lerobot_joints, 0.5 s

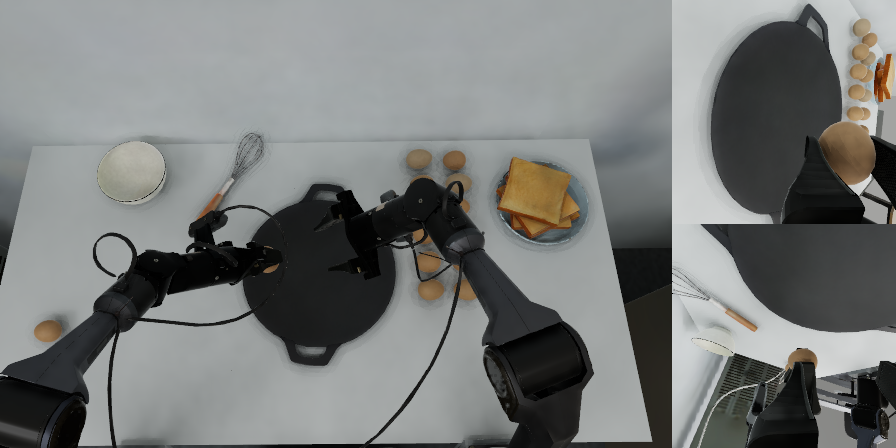R joints 19 110 -82 47 60 64, 351 -31 152, -3 68 -73, -92 -30 -24, 63. L joints -14 98 -51 -76 35 35, 344 81 112, 32 -66 -68, 4 -71 70, 41. Camera 67 -48 985, 36 1 -93, -2 -100 -1
{"right_j1.pos": 18.6, "right_j2.pos": 109.9, "right_j3.pos": -82.4, "right_j4.pos": 46.5, "right_j5.pos": 60.4, "right_j6.pos": 64.0, "right_grip.pos": 63, "left_j1.pos": -14.0, "left_j2.pos": 98.1, "left_j3.pos": -50.7, "left_j4.pos": -75.6, "left_j5.pos": 35.2, "left_j6.pos": 35.0, "left_grip.pos": 41}

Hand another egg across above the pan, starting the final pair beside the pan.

{"right_j1.pos": 21.7, "right_j2.pos": 114.6, "right_j3.pos": -85.1, "right_j4.pos": 51.5, "right_j5.pos": 61.1, "right_j6.pos": 68.0, "right_grip.pos": 64, "left_j1.pos": -20.4, "left_j2.pos": 100.2, "left_j3.pos": -53.5, "left_j4.pos": -80.9, "left_j5.pos": 33.4, "left_j6.pos": 32.2, "left_grip.pos": 36}
